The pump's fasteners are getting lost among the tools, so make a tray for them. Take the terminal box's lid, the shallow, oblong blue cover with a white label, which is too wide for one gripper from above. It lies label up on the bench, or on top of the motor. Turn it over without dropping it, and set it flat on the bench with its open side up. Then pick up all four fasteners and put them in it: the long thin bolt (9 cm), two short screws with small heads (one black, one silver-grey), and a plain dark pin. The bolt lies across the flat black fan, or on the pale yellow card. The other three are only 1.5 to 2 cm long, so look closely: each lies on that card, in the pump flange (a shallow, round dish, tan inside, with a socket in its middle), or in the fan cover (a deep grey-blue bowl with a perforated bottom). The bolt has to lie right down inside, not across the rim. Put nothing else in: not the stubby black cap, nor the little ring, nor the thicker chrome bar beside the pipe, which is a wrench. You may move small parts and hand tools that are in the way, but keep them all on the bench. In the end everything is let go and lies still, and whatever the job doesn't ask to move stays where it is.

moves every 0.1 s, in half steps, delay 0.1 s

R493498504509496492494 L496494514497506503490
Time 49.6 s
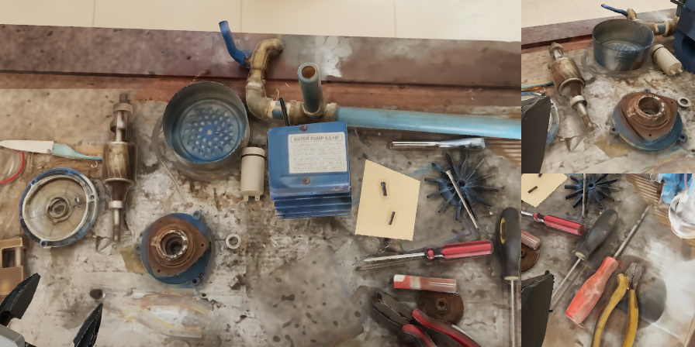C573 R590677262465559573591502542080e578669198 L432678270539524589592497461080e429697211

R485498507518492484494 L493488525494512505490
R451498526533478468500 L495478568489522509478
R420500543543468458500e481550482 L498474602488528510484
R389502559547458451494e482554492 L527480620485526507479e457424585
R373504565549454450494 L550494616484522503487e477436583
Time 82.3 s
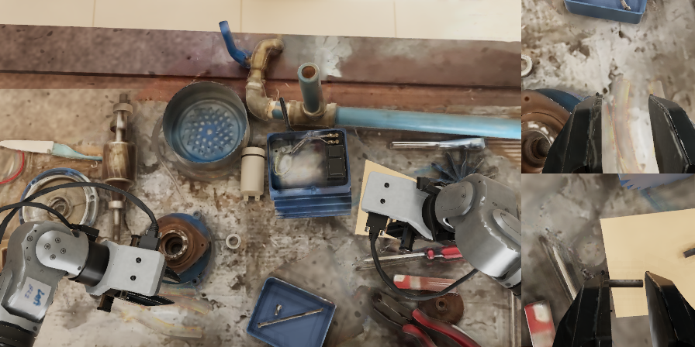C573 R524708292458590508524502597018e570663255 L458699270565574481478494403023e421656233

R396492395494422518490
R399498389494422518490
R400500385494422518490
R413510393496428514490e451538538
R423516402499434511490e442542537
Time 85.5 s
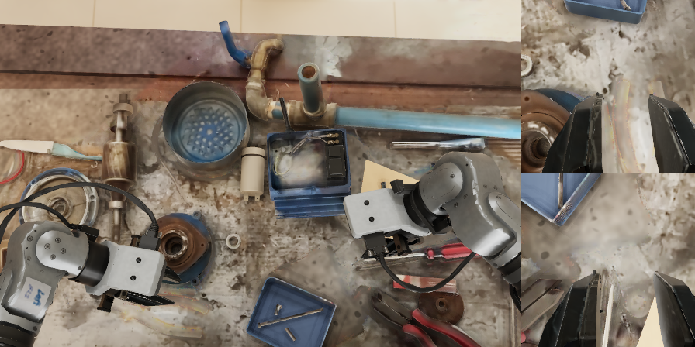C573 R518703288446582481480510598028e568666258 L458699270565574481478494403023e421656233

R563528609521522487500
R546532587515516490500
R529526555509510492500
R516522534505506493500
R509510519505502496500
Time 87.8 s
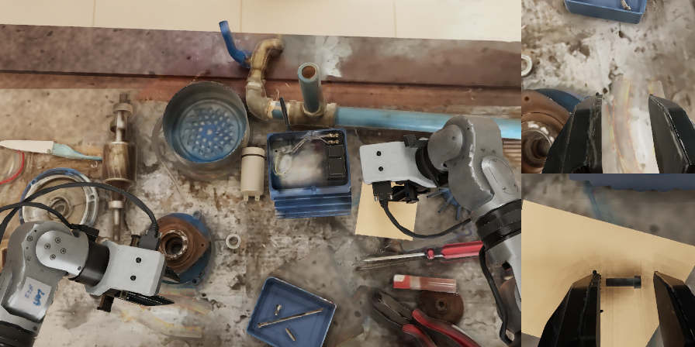C573 R526717308456590496492501600028e559671264 L458699270565574481478494403023e421656233

R500512497
R502508499500500500472
R502508499499500498472
R502506499499500498481
R500506497499500498481
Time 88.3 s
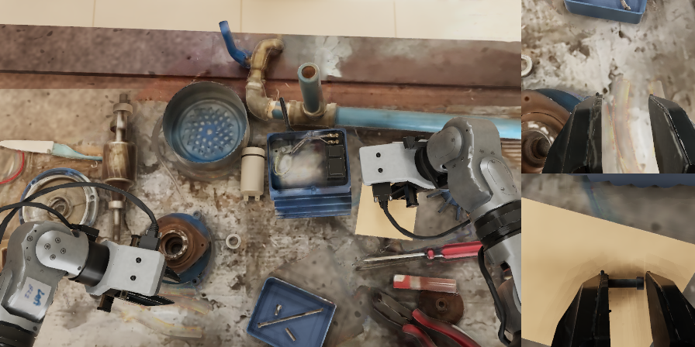C573 R526718308456590496492500600019e559671264 L458699270565574481478494403023e421656233

R500506497499500498481
R502506499
R502506499
R506484498
R509460498
R513446499
R508440503
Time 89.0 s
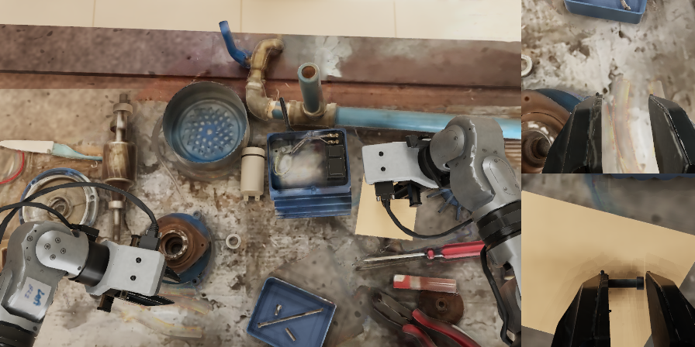C573 R528716308458591496493501600019e559670264 L458699270565574481478494403023e421656233

R501460502
R496474501502500506490e503478500
R493482501502498506490e502484499
R494488500
R493492501
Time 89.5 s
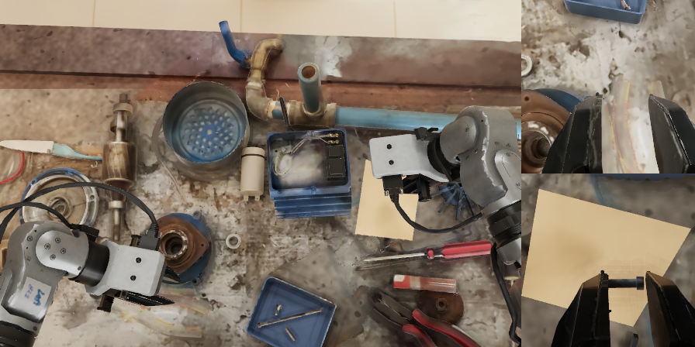C573 R529711308458591496493501600019e560666264 L458699270565574481478494403023e421656233

R494490502
R494490502
R497492503
R498494501
hold
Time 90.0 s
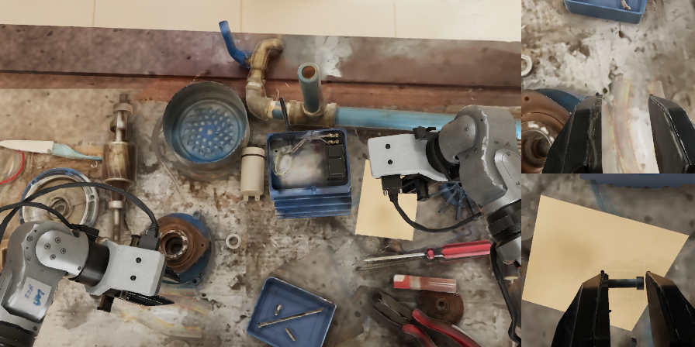C573 R529710308457590496492501600019e560666264 L458699270565574481478494403023e421656233

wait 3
R494490490504488502490
R487480479508476503490
R465470441512452505490
R443468409512432505490
R422476380507418505490
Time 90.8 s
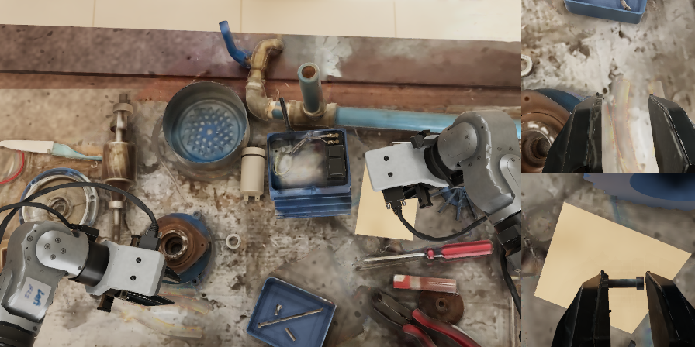C573 R526706303456590494475494597019e563664262 L458699270565574481478494403023e421656233

R412488367501412504490
R409500362494414502490
R408508360490416501490e463494527
R412524365483422499490e443502538
R423540371478428496490
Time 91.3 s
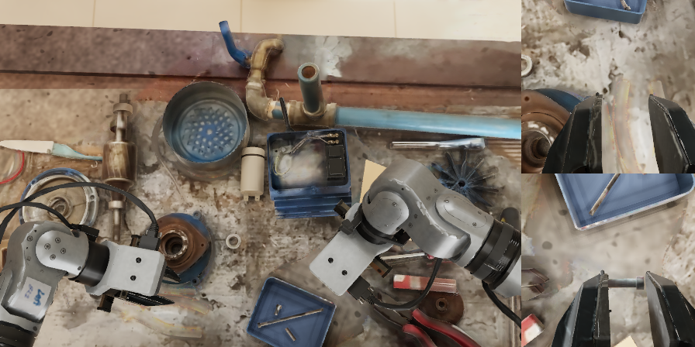C573 R506703275467589468423494563019e561663263 L458699270565574481478494403023e421656233

R449556407478446496490
R469560442483462496490
R490558479492484497490
R499554493496492495490e483516504
R504534499499498498514e494502502
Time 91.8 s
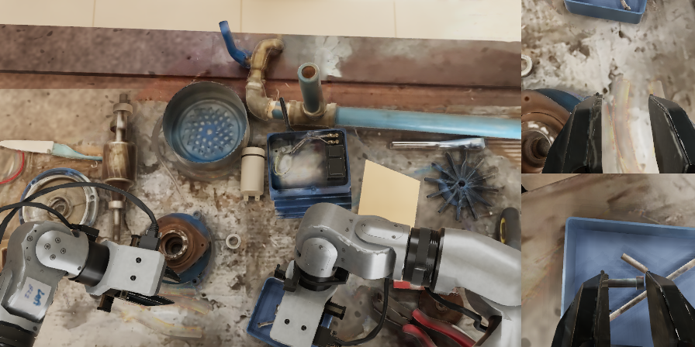C573 R496713259482584449406501535019e550668269 L458699270565574481478494403023e421656233

R503520497499498498509
R502508496497500500507
R502504496
R500504494
R500504494
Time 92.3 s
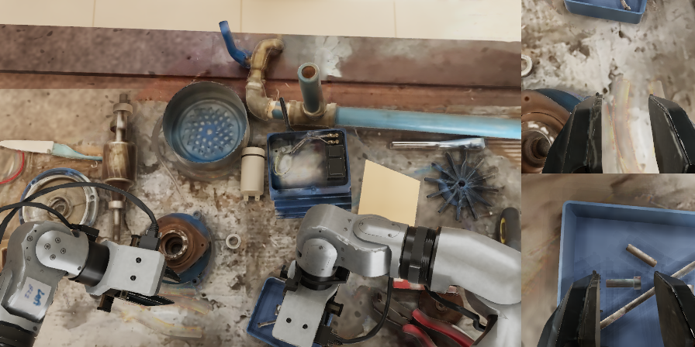C573 R497717260483584449406501534028e549668269 L458699270565574481478494403023e421656233

R500502494
R500502497
hold
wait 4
R500476500
R500452500
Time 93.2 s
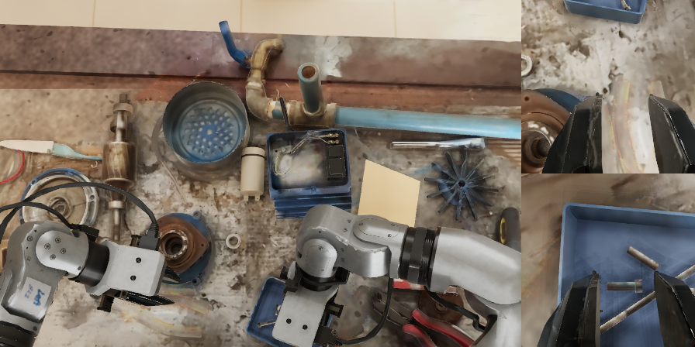C573 R497717259483584448406502534028e550668269 L458699270565574481478494403023e421656233

R500414506501520502525
R501390510500538503525
R502406509500538503532
R498434504500526503519
R498468501501512502510e508470491
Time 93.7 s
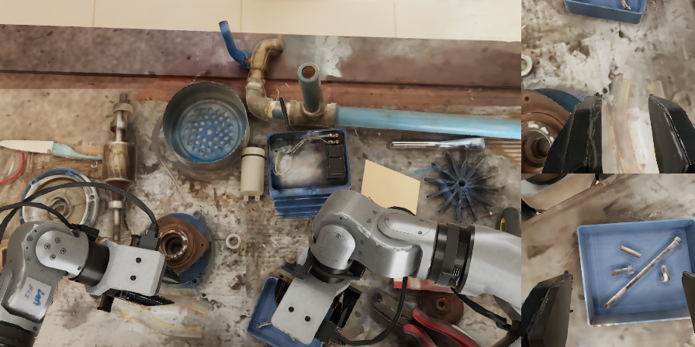C573 R498700261474584452413502550063e554658267 L458699270565574481478494403023e421656233

R498484504501506502500e503480495
R500496503
hold
R500498503
R500498503
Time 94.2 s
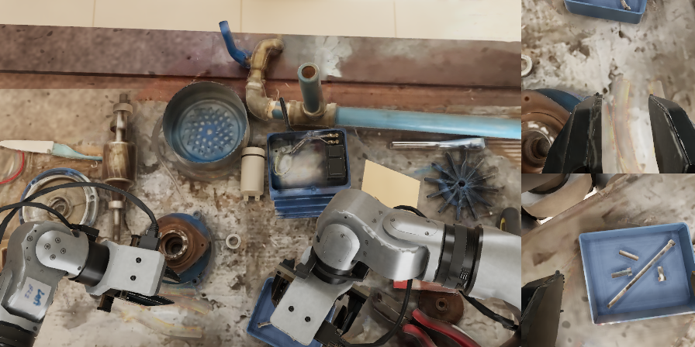C573 R498697261472584453415501553068e555655266 L458699270565574481478494403023e421656233

R500498503
hold
hold
hold
hold
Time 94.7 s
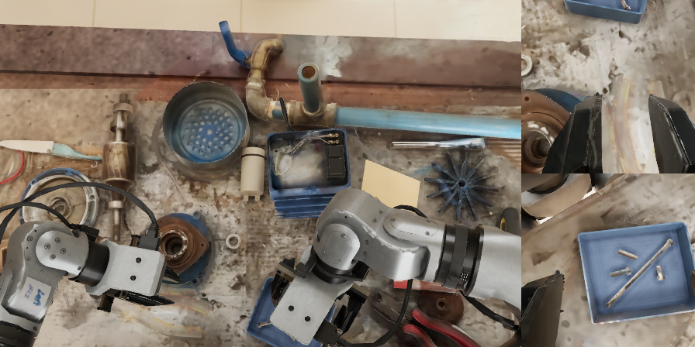C573 R498697261472584453415501553068e555655266 L458699270565574481478494403023e421656233

hold
hold
hold
hold
hold
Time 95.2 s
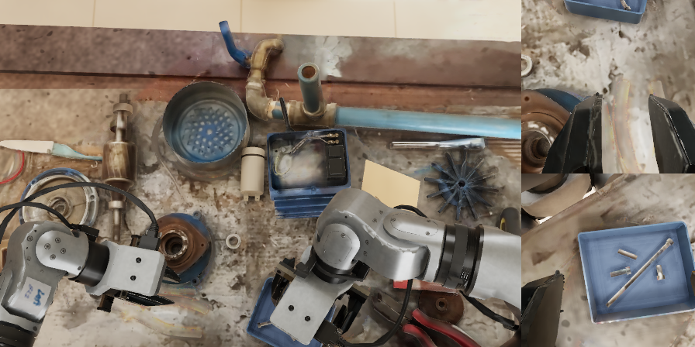C573 R498697261472584453415501553068e555655266 L458699270565574481478494403023e421656233

done
